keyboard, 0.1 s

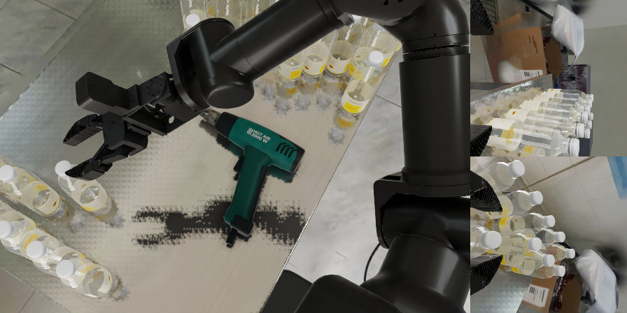R -294 731 305, -82 54 -19, -21 2 98, 57. L -277 878 -65, -75 27 61, 63 -1 78, 105. Camera 1007, 0 92 39, 100 0 0

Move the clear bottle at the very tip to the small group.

R> d4 r13 k1 q2 j2
